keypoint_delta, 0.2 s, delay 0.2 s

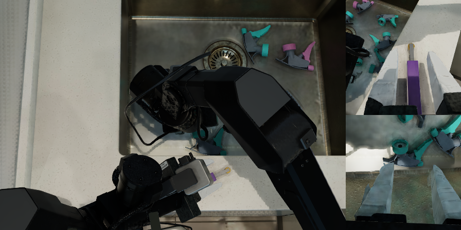R 106 958 228, 29 95 10, 95 -30 10, 45. L 105 804 102, 80 46 38, 43 0 -90, 36. Camera 1063, 5 97 25, 100 -5 0

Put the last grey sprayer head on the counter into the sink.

R499438501493501504502499503 L501492499500496505504496497
